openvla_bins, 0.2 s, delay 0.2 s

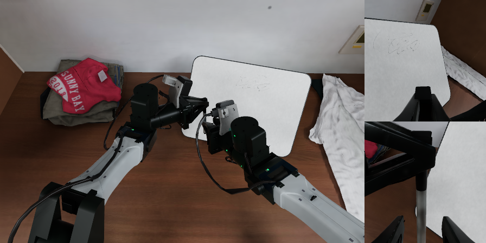R 80 6 672, -43 -45 78, 90 -28 33, 35. L 60 -51 664, 89 -29 35, 44 46 -77, 11. Camera 811, 0 -49 -87

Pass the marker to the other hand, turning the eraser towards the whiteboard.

137 132 109 127 129 128 96 128 128 128 81 143 111 0
